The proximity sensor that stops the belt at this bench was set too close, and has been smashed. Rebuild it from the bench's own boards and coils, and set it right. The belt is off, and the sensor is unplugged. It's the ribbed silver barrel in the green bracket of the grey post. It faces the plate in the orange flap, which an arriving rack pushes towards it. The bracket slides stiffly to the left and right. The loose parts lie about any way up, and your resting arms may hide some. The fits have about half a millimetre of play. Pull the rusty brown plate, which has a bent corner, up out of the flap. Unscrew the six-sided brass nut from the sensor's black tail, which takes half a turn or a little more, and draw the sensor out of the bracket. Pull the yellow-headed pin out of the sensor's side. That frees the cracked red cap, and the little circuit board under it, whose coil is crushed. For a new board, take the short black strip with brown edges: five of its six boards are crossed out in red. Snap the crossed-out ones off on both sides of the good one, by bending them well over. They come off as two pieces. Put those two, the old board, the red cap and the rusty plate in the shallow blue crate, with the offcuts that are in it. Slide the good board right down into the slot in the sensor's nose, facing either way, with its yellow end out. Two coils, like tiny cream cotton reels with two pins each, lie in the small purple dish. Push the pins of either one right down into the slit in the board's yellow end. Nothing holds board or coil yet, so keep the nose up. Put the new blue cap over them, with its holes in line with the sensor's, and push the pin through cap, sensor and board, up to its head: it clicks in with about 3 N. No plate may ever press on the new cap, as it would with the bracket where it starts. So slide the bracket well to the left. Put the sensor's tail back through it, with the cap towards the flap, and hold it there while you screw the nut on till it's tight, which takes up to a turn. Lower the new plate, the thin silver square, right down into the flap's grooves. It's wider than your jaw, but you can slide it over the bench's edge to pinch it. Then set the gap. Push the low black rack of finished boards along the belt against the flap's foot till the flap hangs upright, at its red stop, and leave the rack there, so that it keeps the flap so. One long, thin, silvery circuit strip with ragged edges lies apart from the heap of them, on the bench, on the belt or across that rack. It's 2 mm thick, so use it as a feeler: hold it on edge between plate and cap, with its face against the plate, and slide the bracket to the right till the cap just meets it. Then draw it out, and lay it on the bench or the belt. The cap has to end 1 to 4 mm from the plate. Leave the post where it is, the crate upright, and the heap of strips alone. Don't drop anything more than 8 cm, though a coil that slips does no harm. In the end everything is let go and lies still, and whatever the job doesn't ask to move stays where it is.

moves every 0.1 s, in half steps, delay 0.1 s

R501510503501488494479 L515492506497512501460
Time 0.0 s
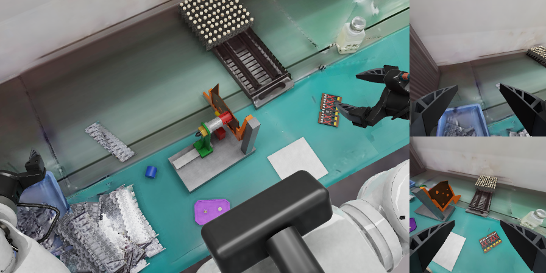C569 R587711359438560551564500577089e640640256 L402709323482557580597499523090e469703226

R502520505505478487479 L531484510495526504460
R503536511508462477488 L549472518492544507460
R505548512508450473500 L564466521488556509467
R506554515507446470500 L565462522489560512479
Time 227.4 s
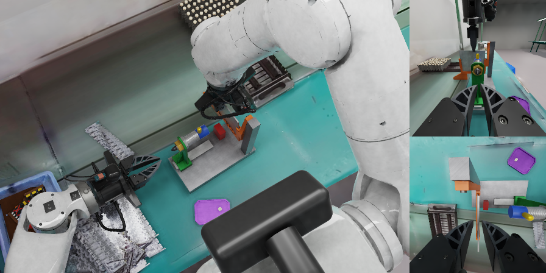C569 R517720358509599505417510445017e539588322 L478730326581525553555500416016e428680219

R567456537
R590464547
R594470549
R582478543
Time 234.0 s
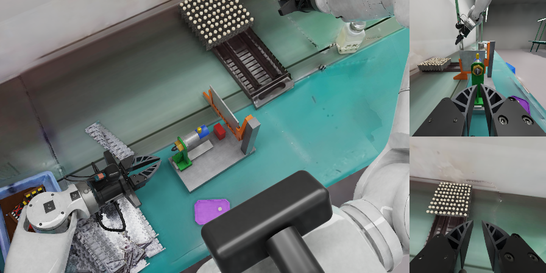C569 R563719434463574556580494560017e592613343 L478730326581525553555500416016e428680219

R607406509510494499500e591466452
R610422490505494498500e597478444
R603438475502492501500e598494438
R594460463500492504500e596510434
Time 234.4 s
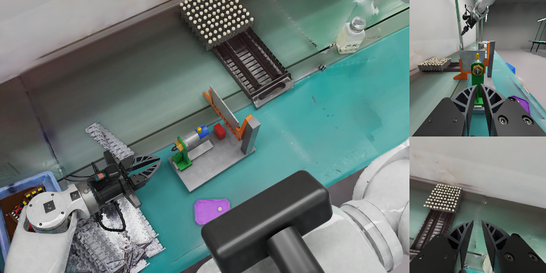C569 R584702433460572557575490565017e610609333 L478730326581525553555500416016e428680219

R576482453499492506500e590528436
R553504445496488507500e582546438
R521522441495484509500e568562446
R494536444494482511500e554574457
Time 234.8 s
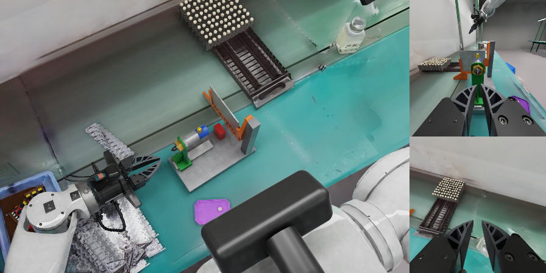C569 R597702422454573551569493572017e626617321 L478730326581525553555500416016e428680219

R464542448494478511500e541582468
R442542456494476511500e525586480
R424538465495474509500e511584492
R412532472498474508500e499578502
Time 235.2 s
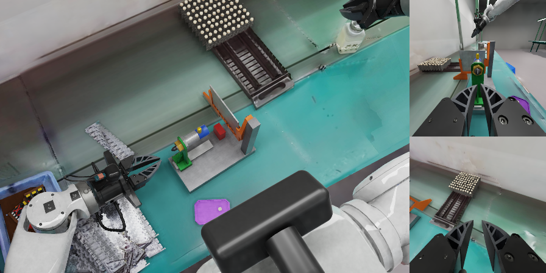C569 R588711412443572538555500583017e632632317 L478730326581525553555500416016e428680219

R404524479501474507500e490570510
R406516485500476504500e483560514
R414506489501478503500e481548517
R428500494504482502500e481536517
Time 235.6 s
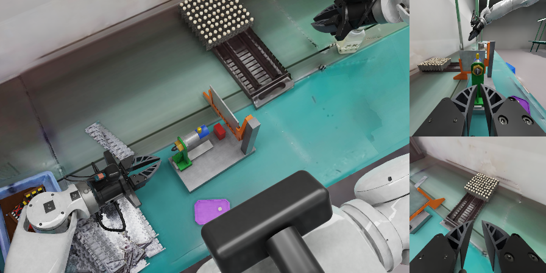C569 R573716409436571529542501591017e631643318 L478730326581525553555500416016e428680219

R445498497504486502500e483526514
R465498497502490501500e490516510
R484498500e495506504
hold
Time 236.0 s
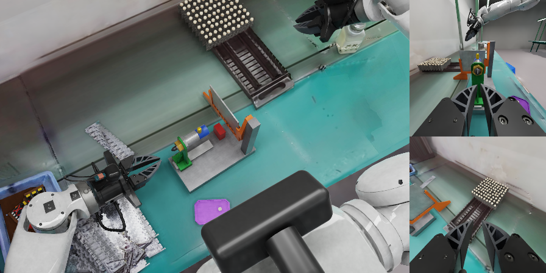C569 R563716408433570524534500594017e628648320 L478730326581525553555500416016e428680219

hold
hold
hold
R493518508498510499517
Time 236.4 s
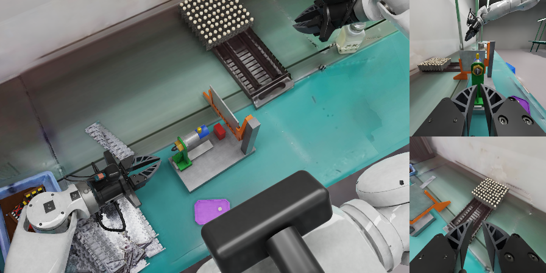C569 R563715408433570524534500594017e627650321 L478730326581525553555500416016e428680219

R486538517497518496517
R470566525494526494510
R463584534494534494500
R458590539496538495500
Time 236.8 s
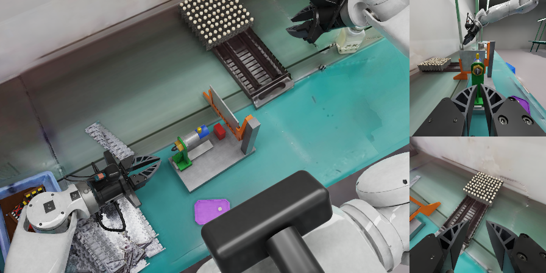C569 R560727415442574535552500586034e623657322 L478730326581525553555500416016e428680219

R459592537495538497500
R458590539496538498500
R458592539498540499500
R462576532497534501500
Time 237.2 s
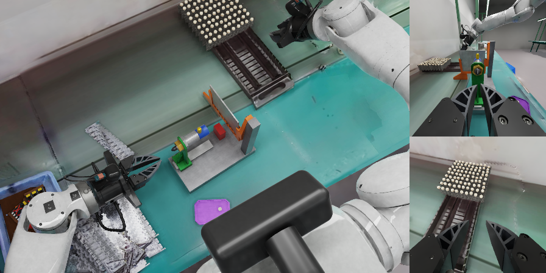C569 R553746423457576548574499567034e612670325 L478730326581525553555500416016e428680219

R469560524499526502500
R481538522500518500500
R486528513500512500500
R493512508500506500500
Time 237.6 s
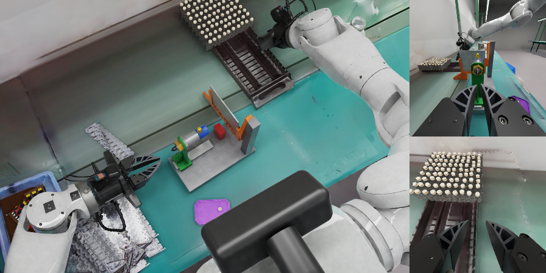C569 R549756427464577553583500556034e602677326 L478730326581525553555500416016e428680219

R496502503
R501496503
hold
hold
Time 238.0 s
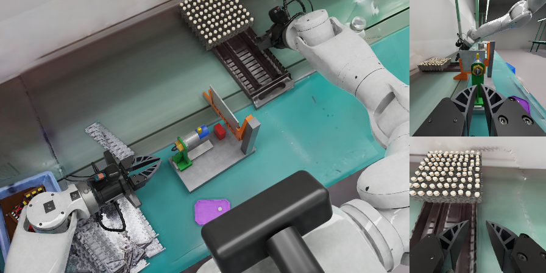C569 R548756427464577553583500555034e601678326 L478730326581525553555500416016e428680219

R500502500
R500504500
R498508499
R496510498
R496506498
R497506501
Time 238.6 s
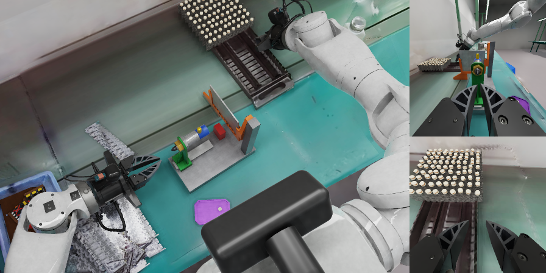C569 R548758427465577553583500555034e600678326 L478730326581525553555500416016e428680219

R499506502
R498508499
R498508499
R498506499
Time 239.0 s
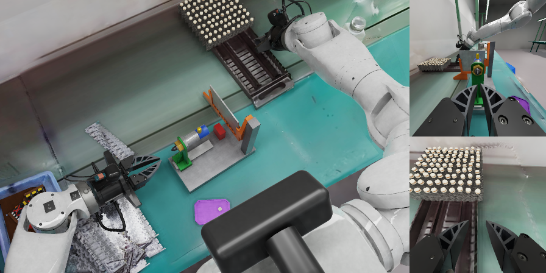C569 R548759427465577553583500555034e599679326 L478730326581525553555500416016e428680219

R500506500
R499506502
R499508502
R497506501
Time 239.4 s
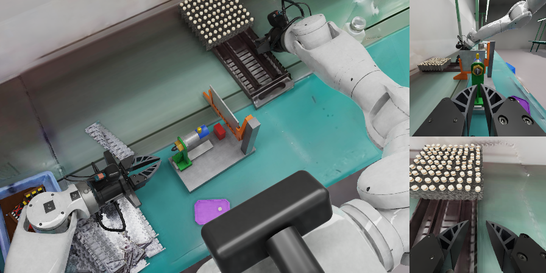C569 R548760427465577553583500555034e598679326 L478730326581525553555500416016e428680219

R497506501
R499506502
R500506500
R500506500
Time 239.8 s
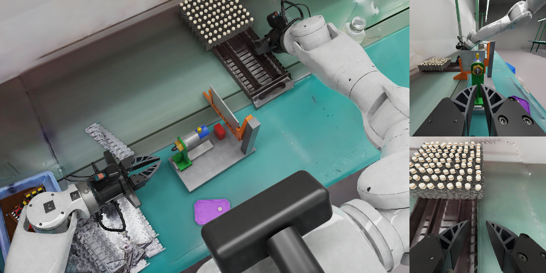C569 R548762427465577553583500555034e598679326 L478730326581525553555500416016e428680219

R497508501
R497508501
R497504501
R500504500
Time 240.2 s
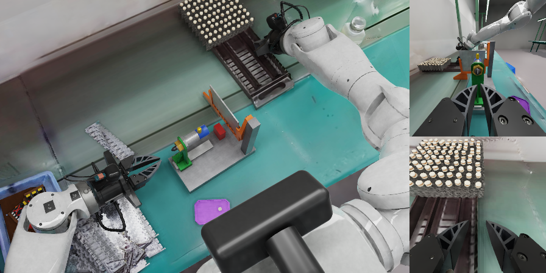C569 R548763427465577553583500555034e597680327 L478730326581525553555500416016e428680219

R500506500
R499508502
R497508501
R497504501
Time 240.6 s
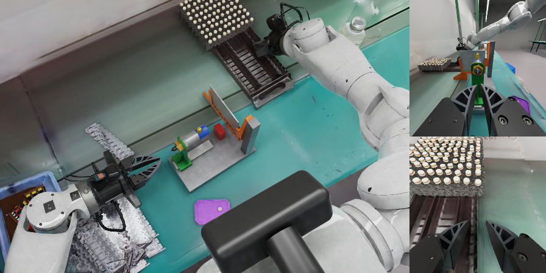C569 R548764427465577553583500555034e596680327 L478730326581525553555500416016e428680219

hold
hold
hold
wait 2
R500500500502502501466
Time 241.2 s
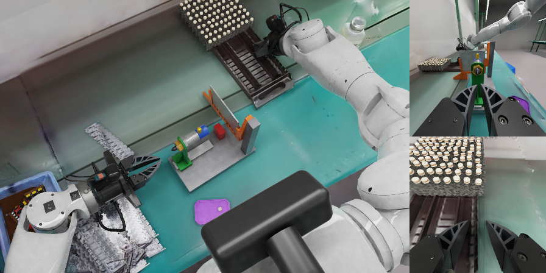C569 R547765427465577553583500555034e596680327 L478730326581525553555500416016e428680219

R500500500502502501466
R499500497500500500480
hold
hold
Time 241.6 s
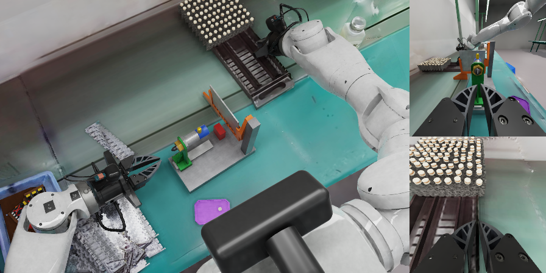C569 R547765427465576554583500555005e596681326 L478730326581525553555500416016e428680219

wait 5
R491500495
R482500488
R471500482
R470500484
R466500483
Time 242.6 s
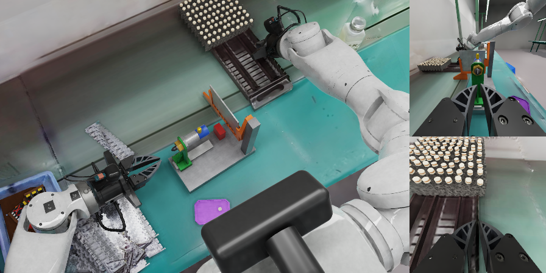C569 R546765425466577554584498554005e597681325 L478730326581525553555500416016e428680219

R462500481500496504496
R457500479500496504496
R463500480
R463500480
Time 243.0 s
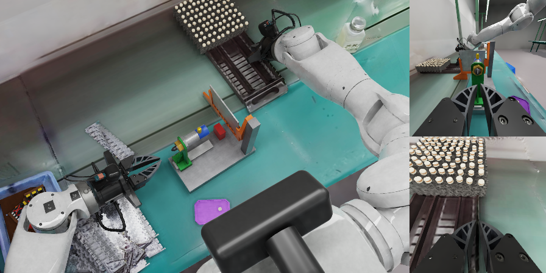C569 R542765423466576555584499555005e597682324 L478730326581525553555500416016e428680219

R461500479499496502496
R458500477
R462500481
R464500482
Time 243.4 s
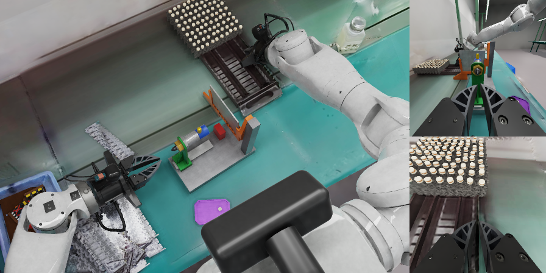C569 R537765420465577554583498556005e596683323 L478730326581525553555500416016e428680219

R463500480
R456500476
R461500479498496504496
R465500481498496504496
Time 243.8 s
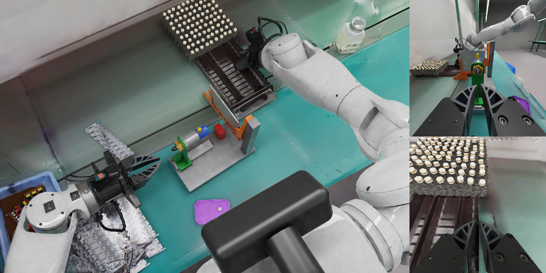C569 R533765417465577554583498556005e596685322 L478730326581525553555500416016e428680219

R467500482
R465500481
R464502478
R461504476497496505496
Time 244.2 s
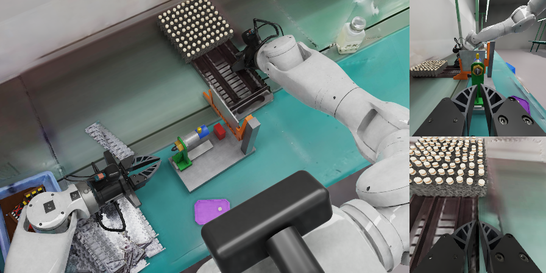C569 R531764416466576555583497555005e595685321 L478730326581525553555500416016e428680219

R458506472497494505496
R457506470497494505496
R454508468494494506496
R455510466494494506496
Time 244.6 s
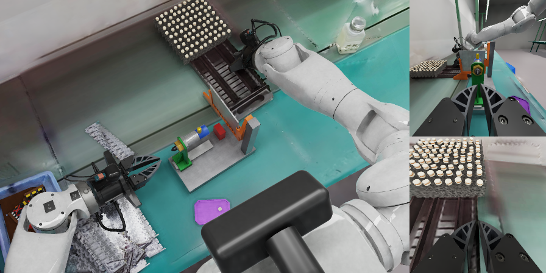C569 R530763416467576556583496555005e595686321 L478730326581525553555500416016e428680219

R454512463494494506496
R454514463493494505495
R457514462493494505495
R457514462493494505495
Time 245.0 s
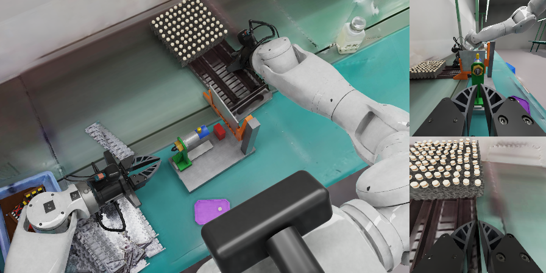C569 R528763416467575557583496555006e594686321 L478730326581525553555500416016e428680219

R456516460493494505495
R458516461493494505494
R458516461492494507494
R461518463492494507494
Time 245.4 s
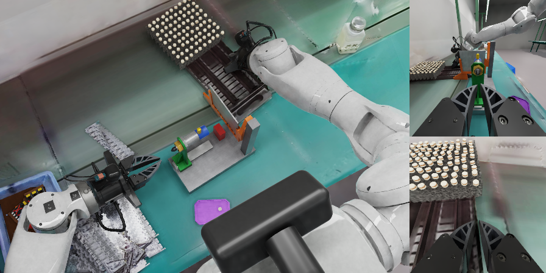C569 R526762415466575557584496555007e594687320 L478730326581525553555500416016e428680219

R462518461493494505494
R460518460491494504494
R460518460491494504494
R459518459493494505493
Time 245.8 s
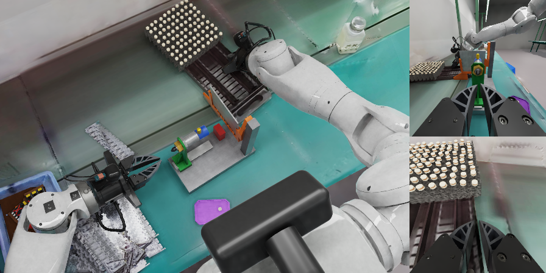C569 R525763414467575557584496555008e593687320 L478730326581525553555500416016e428680219

R459516459493494505493
R461516463493494505493
R466516466491494504492
R470516467493494505492
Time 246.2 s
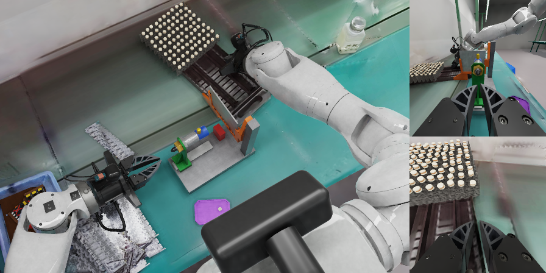C569 R524763413466575557583496555009e593688320 L478730326581525553555500416016e428680219

R472516468494494503492
R472516468494494503492
R472516468494494503492
R473516469494494503492
R473516469494494503492
R473516469494494503492
R470514467494494503492
R466514466494494503492
R465516465494494503492
R465516465494494503492
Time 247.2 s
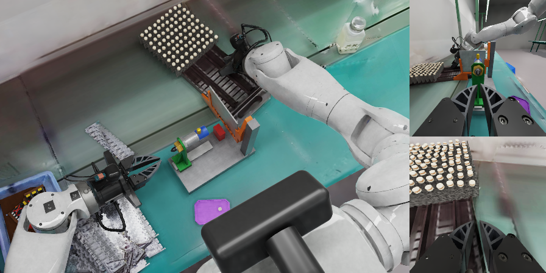C569 R523763413466575557583496555009e593688320 L478730326581525553555500416016e428680219

R463516464493494505492
R463516464493494505492
R465516465493494505492
R466516466493494505492
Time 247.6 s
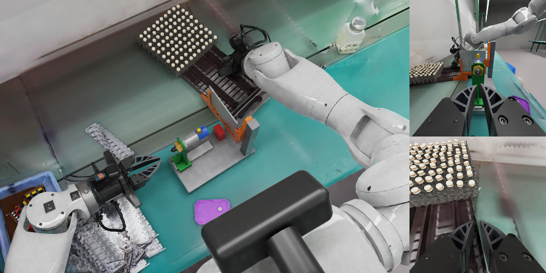C569 R523763412466575557583496555009e592688319 L478730326581525553555500416016e428680219

R466516466493494505492
R466516466493494505492
R466514466493494505492
R466514466493494505492
R466516466493494505492
R466516466493494505491
R468516466493494505491
R465516465493494505491
R461516463494494503491
R459516462494494503491
R459514459491494504491
R459516459491494504491
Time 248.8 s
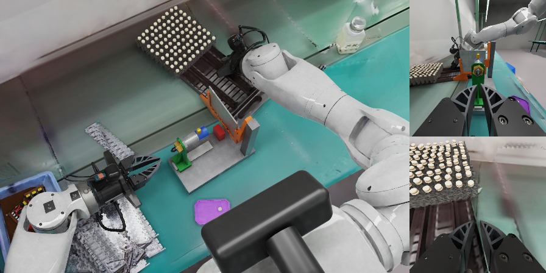C569 R522763412467575557584495555010e592688319 L478730326581525553555500416016e428680219

R460516460493494505491
R462516461492492507491
R466516463493492505490
R467516464491494504490
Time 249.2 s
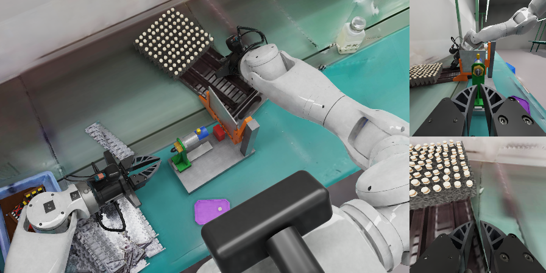C569 R520763411466575557583496555011e592689319 L478730326581525553555500416016e428680219

R471516466491494504490
R471518466491494504490
R471518466491494504490
R471516466491494504490
R471516466493494505490
R471516466493494505490
R475516470493494505490
R480514475493494505490
R480514475492494502490
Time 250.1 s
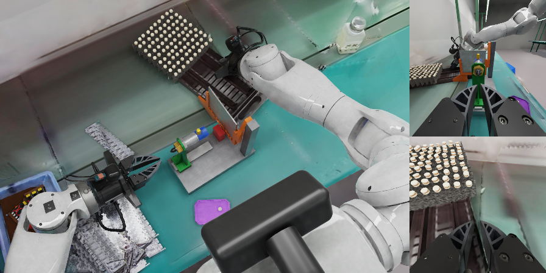C569 R520763411465575556583497556011e592689319 L478730326581525553555500416016e428680219

R484512480494496503490
R486512483494496503490
R487510486495496502490
R491508488
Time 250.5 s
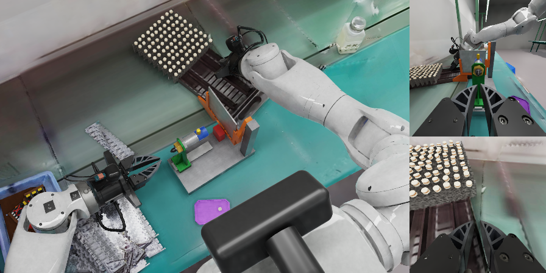C569 R520763411464576555583498556011e592688320 L478730326581525553555500416016e428680219

R491506491
R493506492
R494506494
R496504495
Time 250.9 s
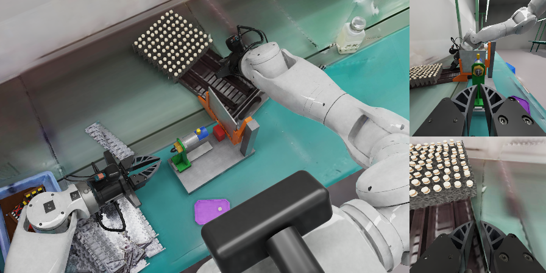C569 R520763411464576554582499557010e592688320 L478730326581525553555500416016e428680219

R498504499
R500502500
R501502503
R503500504
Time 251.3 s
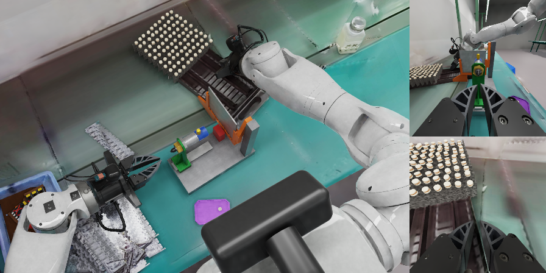C569 R520764411463576553582500558010e592688320 L478730326581525553555500416016e428680219

R505498507
R507498508
R508498511
R508498511
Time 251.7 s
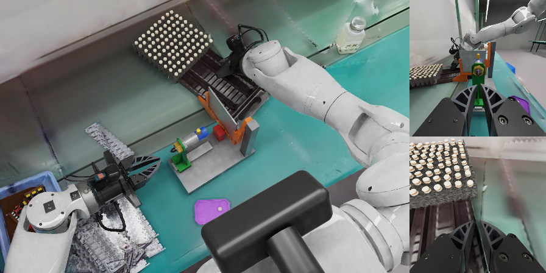C569 R520764411462577552581500558010e592687321 L478730326581525553555500416016e428680219

R508496511
R508496511
R508496511
R509496509
R509496509
R508496511
R506496510
R507496508
R507496508
R506496510
R506496510
R507496508
R507496508
R506496510
R506496510
R507496508
R507496508
R506496510
R506496510
R507496508
R507496508
R506496510
R506498510
R507498508
R515498515502506501491
R522498521503510499491
R527496526503512499491
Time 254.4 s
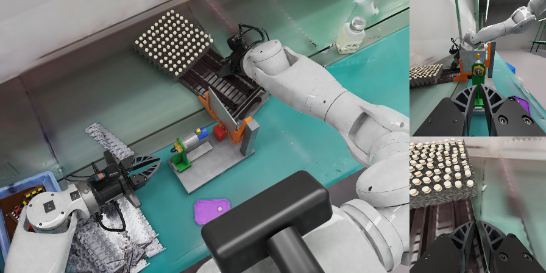C569 R521764412463577552582501557010e591687321 L478730326581525553555500416016e428680219

R527498526503514499491
R527498526503514499491
R525498525503512499491
R521498521501508498491
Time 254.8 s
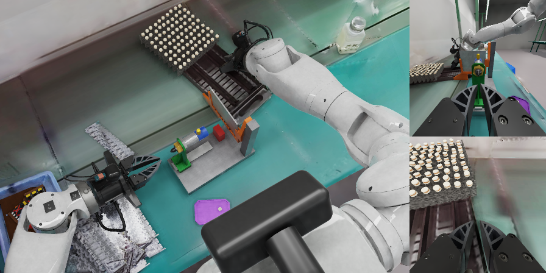C569 R524764415466577555586501551010e591688321 L478730326581525553555500416016e428680219

R522500521501508498491
R524500522503508499491
R524500522503508499492
R522500521502506496492
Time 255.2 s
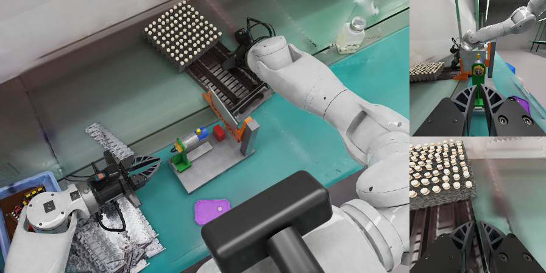C569 R526764417467576556587502549009e590687321 L478730326581525553555500416016e428680219

R522500521
R521500521
R520500518
R520500518
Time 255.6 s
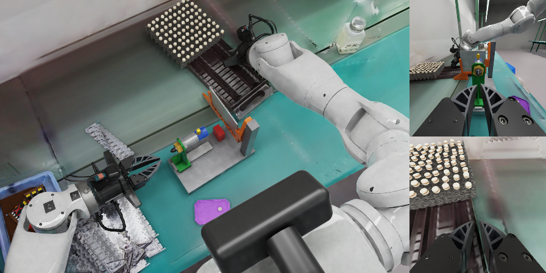C569 R527764419468577556588501548009e590687322 L478730326581525553555500416016e428680219

R520500518
R522500519
R520500518
R520500518
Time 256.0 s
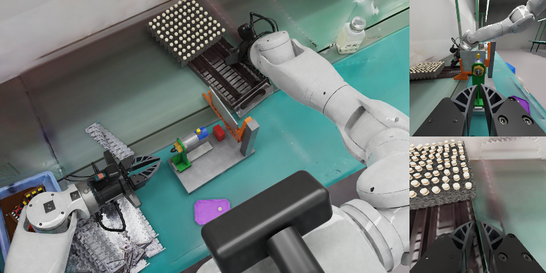C569 R528764420468577556588502548009e589686323 L478730326581525553555500416016e428680219

R520500518
R520500518
R518500517
R518500517
